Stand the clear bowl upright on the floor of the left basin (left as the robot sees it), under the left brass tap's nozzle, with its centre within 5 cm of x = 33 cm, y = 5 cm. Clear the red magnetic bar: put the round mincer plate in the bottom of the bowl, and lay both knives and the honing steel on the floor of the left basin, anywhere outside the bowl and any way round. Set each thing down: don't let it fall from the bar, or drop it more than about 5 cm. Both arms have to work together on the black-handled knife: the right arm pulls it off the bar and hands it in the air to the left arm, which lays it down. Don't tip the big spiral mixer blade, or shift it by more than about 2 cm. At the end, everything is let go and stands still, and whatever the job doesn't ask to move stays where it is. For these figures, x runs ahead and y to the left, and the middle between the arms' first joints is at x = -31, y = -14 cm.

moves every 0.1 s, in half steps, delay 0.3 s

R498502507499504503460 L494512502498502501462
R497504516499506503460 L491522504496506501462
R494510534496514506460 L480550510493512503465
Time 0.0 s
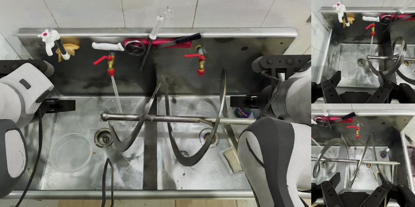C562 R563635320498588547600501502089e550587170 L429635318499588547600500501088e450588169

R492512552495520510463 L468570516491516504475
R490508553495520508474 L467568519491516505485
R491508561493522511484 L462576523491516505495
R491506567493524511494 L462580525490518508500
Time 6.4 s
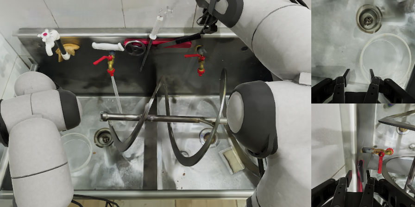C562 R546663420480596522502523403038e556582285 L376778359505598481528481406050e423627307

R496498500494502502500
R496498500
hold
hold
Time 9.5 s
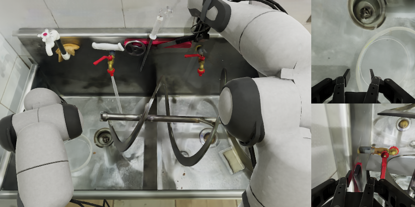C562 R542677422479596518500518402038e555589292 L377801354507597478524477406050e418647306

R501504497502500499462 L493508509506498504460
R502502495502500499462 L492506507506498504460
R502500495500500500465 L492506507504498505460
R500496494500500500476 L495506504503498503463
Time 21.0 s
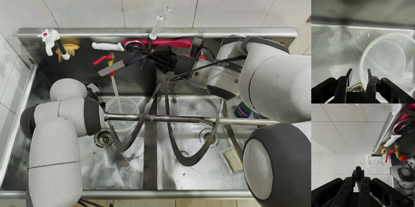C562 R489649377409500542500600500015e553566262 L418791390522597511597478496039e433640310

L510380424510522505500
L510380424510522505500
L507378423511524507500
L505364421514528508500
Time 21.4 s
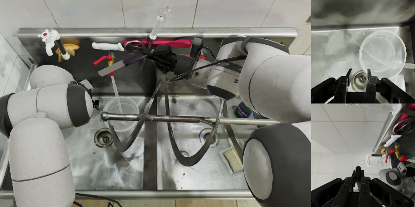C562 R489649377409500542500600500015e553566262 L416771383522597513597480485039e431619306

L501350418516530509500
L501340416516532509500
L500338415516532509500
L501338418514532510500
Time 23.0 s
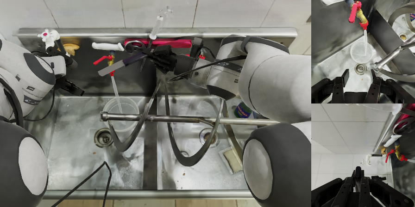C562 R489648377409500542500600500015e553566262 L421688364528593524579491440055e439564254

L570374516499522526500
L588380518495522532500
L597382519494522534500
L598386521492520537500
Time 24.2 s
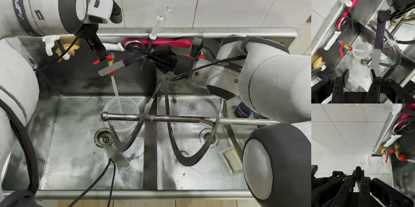C562 R489648377409500542500600500015e553566262 L454638367503599512558508419055e449561239

L562504522493504505500
L555504520494502502500
L551502517494502502500
L547502517494502502500
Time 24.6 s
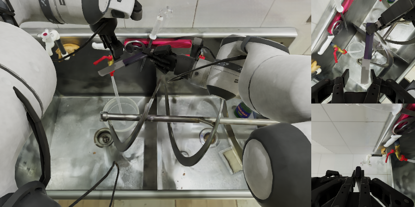C562 R489648377409500542500600500015e553566262 L465637366501600506557504418055e450561242

L542502516
L537502518
L532502518499504503500
L532502516
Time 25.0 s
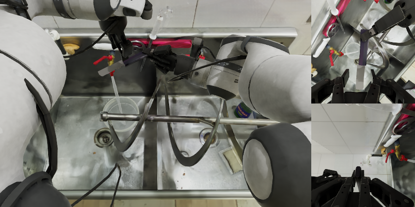C562 R489648377409500542500600500015e553566262 L472637366501600502557501418055e450562246

L532500516497504503500
L532500516
L526500518
L520502518
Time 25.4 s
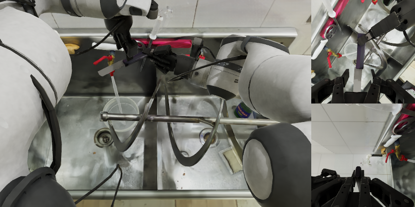C562 R489648377409500542500600500015e553566262 L474638366501600501557500418055e451562247

L515502518
L513502517
L513500517
L513500517
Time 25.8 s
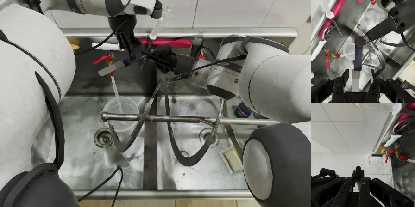C562 R489648377409500542500600500015e553566262 L477638366501600499557499418055e451562249

L512500515
L508502510
L504502505
L499500503
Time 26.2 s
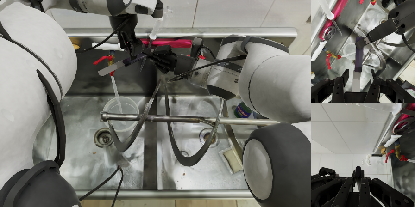C562 R489648377409500542500600500015e553566262 L478638367500600500556500417055e451563250

hold
hold
hold
hold
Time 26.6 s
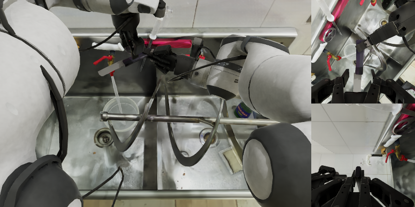C562 R489648377409500542500600500015e553566262 L478638368500600500556500417055e451563251

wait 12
L499506498
L499514498
L498532501500504500500
L497546503500506500500
L498540507502506499500
L499544513504508499500
L500542517504510499500
L501544519506510498500
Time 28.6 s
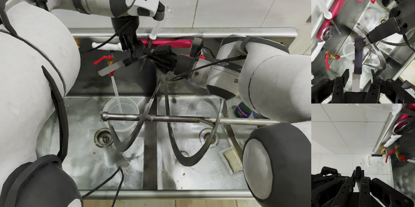C562 R489648377409500542500600500015e553566262 L478641367499600498556499417055e451563251

L501542519506508498500
L501532519506508498500
L503528518504508499500
L503526518504508499500
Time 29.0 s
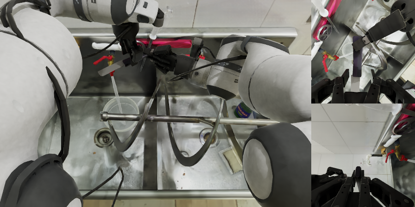C562 R489648377409500542500600500015e553566262 L477646366499600498554499416055e451563251

L503530520504506499500
L503528520506506498500
L503528520506506498500
L503524520506506498500
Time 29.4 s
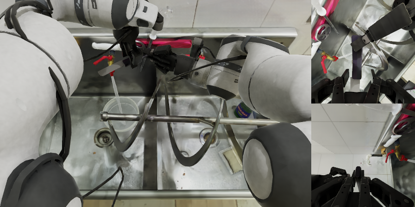C562 R489648377409500542500600500015e553566262 L477648366499600498553499415055e451563251

L503520518504506499500
L503516518504506499500
L503514520504506499460
L503514520504506499460
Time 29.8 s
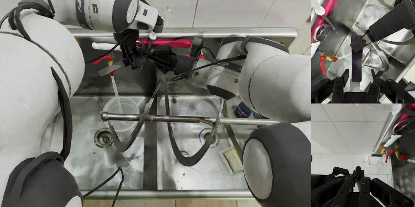C562 R489648377409500542500600500015e553566262 L477650366499600498553499415055e451563252

L503514520504506499460
L504512516504504499460
L504508509501502497468
L506506504501502497474
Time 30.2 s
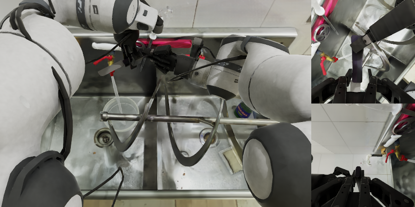C562 R489649377409500542500600500015e553566262 L477651367499600499552499415037e451563252

R497496499 L506504504501500497474
R497494499 L505502502501500497474
R497494499 L505502502
R497494499 L505504502
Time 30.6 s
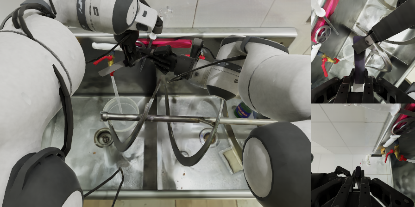C562 R489649377409500542500600499015e553567262 L477652368499600500551500414026e451563253

R497496497 L504504500
R497496497 L504504500
R497496497 L504504500
R497496497 L504504500
R497496497 L504504500
R497496497 L504504500
R497496497 L504504500
R497496497 L504504500
R497496497 L504504500
R497496497 L504504500
R497496497500498500531 L504504500
R497496497500498500531 L504504500
R497496497500498500530 L504504500
R504504499499500498520 L503500497
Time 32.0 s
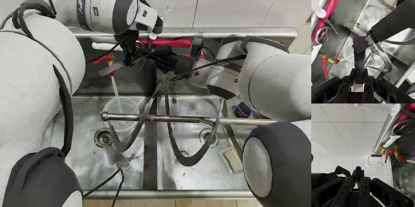C562 R489649378410500543500600500015e553567262 L477652369499600500551500414026e451564253

R509508501497502499511 L502496495
R513514501 L502492495
R513514501 L502490495
R513514501 L502490495
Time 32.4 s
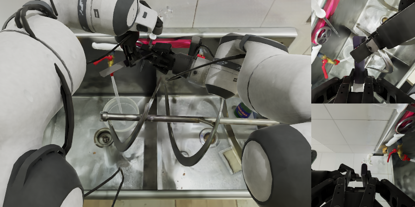C562 R487647377409499541500600501045e552566261 L477653369500600500551500414026e450564254

R511514502 L500490496
R509514501 L500490496
R504512500 L499490496
R500508500 L498492494
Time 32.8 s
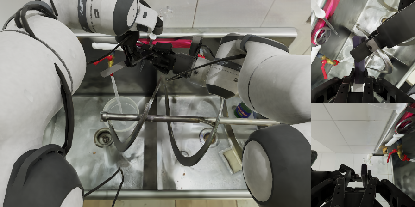C562 R488647377409499542500600500046e553566261 L478653369501600500551500414026e450564254

R499506503 L498494494
R499504503 L498498494
R506504500 L492500490
R511502496 L487502488
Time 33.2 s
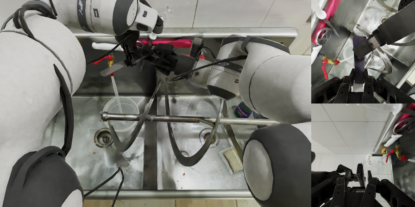C562 R489648377409500542500600500046e553566261 L478652369501600501551500414026e451564253

R530500489 L468508482
R544498481 L452516475
R556490473 L433532470498496501490
R561478464502500499500 L420546470500494500490
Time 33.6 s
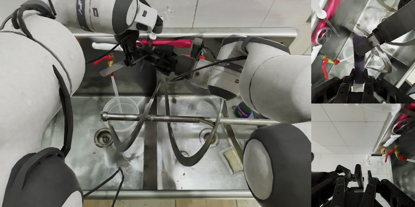C562 R490649377409501542500600499046e553566261 L477652369500600500551500414026e450563252

R552468461 L430546477
R545456462504502499500 L432556485503496497490
R540448459503502497500 L434562488505494496490
R538442458502502495500 L432570489506494498490
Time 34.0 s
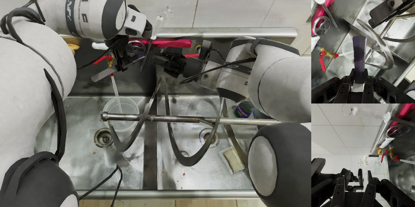C562 R499651375410503543503600499046e554566259 L467656365500600498555498416026e449563250

R527452464 L449554494506496498490
R530450465502502495500 L449554494506496498490
R532450465502504493500 L447556494506496498490
R538448464503506490500 L438566495506494498490
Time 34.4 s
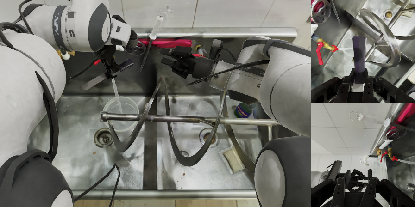C562 R505646372411506545506600499046e554563253 L457665363501600497558497419026e448562249

R529456470501504491500 L450554497
R531456469501506491500 L451560499504496499490
R534454470500506489500 L449566502504494499490
R537452469501508487500 L443576502504492499490
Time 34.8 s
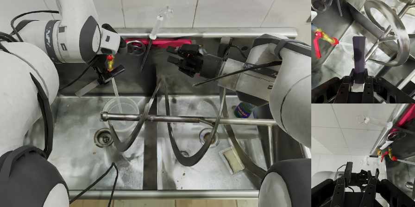C562 R509641370411508546509600500046e553562246 L450671362502600498561497421026e447563250

R529460474503506490500 L455564504504496499490
R530458472503506490500 L455570504504494499490
R531458469500506489500 L457576505504492499490
R539454468500506487500 L453586505504488499490
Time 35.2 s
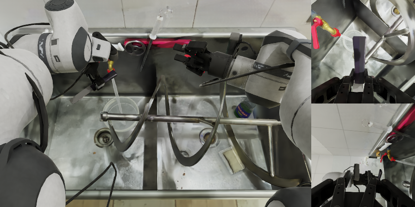C562 R515636367413512548514599500046e551561238 L442679360503600499565497424026e445563251

R529460474501506491500 L463570505504492499490
R531458474503506490500 L464576507504490500490
R530460472502506489500 L464580507504486500490
R537456469501506487500 L462590506504484500490
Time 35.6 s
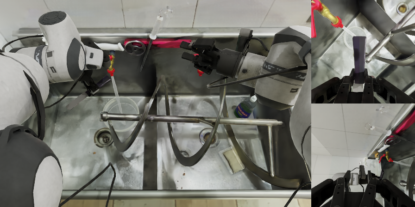C562 R520631365415517550519598500046e550560231 L435688359503600499569497427026e443564255

R529462474501506491500 L470574505504486500490
R527462475501506491500 L468578506504484500490
R522466474501506491500 L466582506505482502490
R525466476501506491500 L460592507505480502490
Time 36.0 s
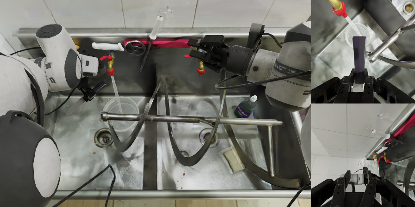C562 R525625362417521552524597500046e548560225 L430697359504600500573497431026e441566260

R519472478502504493500 L470576505503486503490
R515478482502504495500 L465580504503484503490
R511484483 L463582505503484503490
R509486484 L457592505503482503490
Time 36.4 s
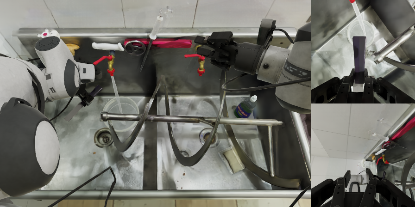C562 R529621360419524554528596499046e546561219 L425707359503600501578498438026e439569265

R506488487501502497500 L467576504503486503490
R502490489 L465580504503486503490
R498492490 L464584507503484503490
R496494491 L459592509505482502490
